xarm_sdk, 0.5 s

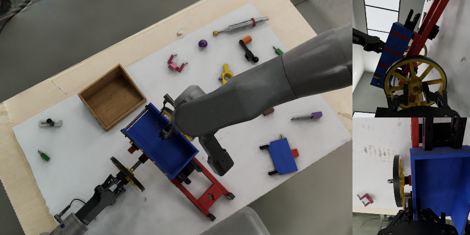R 430 -68 136, 26 7 -96, -27 96 0, 5. L 394 98 62, 26 -96 0, -23 -6 -97, 26. Camera 189 64 1038, 27 -16 -95, -51 -86 0
right.set_servo_cartesian([430.4, -67.8, 135.8, -179.8, 15.8, -164.2])
right.set_gripper_position(59)
left.set_servo_cartesian([394.4, 97.6, 61.8, -89.9, -13.6, -164.8])
left.set_gripper_position(318)

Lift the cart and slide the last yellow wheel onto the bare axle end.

right.set_servo_cartesian([430.5, -67.9, 135.9, -179.8, 15.8, -164.2])
right.set_gripper_position(0)
left.set_servo_cartesian([397.0, 84.5, 61.8, -89.8, -13.6, -164.8])
left.set_gripper_position(154)
